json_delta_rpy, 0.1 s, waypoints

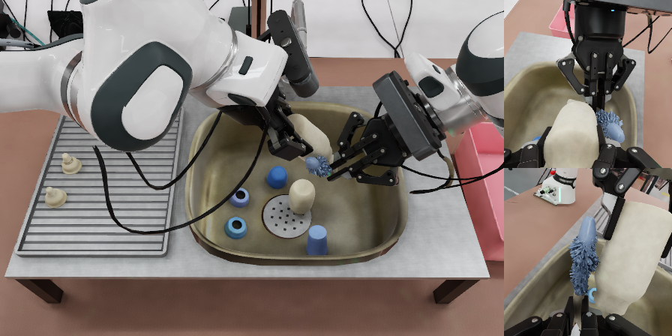R 378 -119 306, -15 74 -66, 87 41 27, 12. L 395 -58 376, 13 -58 -81, -97 -22 0, 51. Camera -1 7 873, 56 1 -83, 2 -100 0

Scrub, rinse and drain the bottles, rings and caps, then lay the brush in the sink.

{"right": {"position": {"x": 11.8, "y": -12.0, "z": -19.9}, "rotation": {"roll": 0.2, "pitch": 0.2, "yaw": -0.2}, "grip": 0.00}, "left": {"position": {"x": -2.5, "y": -1.5, "z": -0.4}, "rotation": {"roll": 0.2, "pitch": -0.3, "yaw": -0.3}, "grip": 0.14}}
